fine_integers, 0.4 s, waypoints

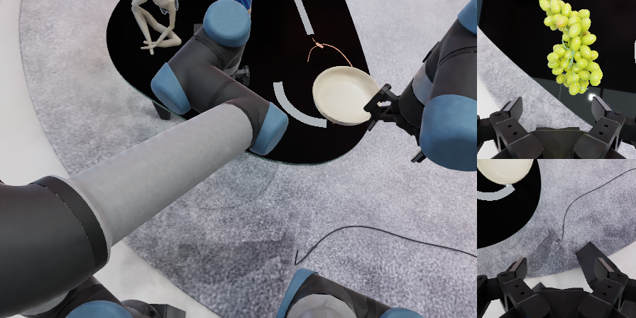R 328 -245 321, 1 -1 -100, -66 -75 0, 85. L 534 89 177, 24 13 -96, 16 -98 -9, 85. Camera 21 37 882, 43 -1 -90, 2 -100 2
32831,-24519,32105,29342,-11129,227,8495,53364,8866,17671,-30005,-2276,-3830,8495

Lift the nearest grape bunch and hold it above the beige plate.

32827,-24517,32097,29342,-11129,224,8495,56293,4192,11970,-29569,-5872,-5118,8495
